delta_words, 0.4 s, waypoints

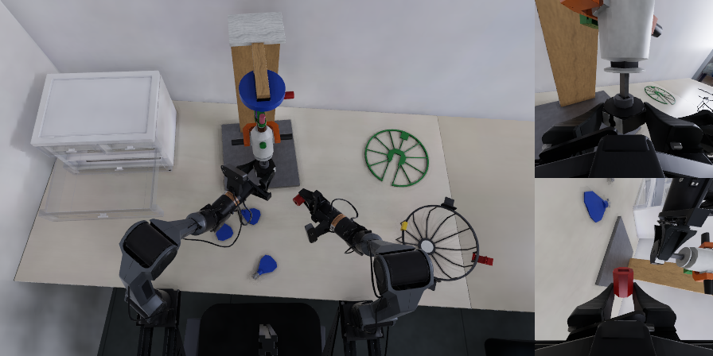R 134 975 332, -61 37 70, -26 -93 27, 28. L 3 924 401, 62 18 76, 78 -23 -59, 62. Camera 1088, 2 93 37, 100 -2 0

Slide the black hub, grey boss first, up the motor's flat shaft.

R right 0 tipaway 0 close 28 L left 2 up 15 away 4 tipaway 0 close 41
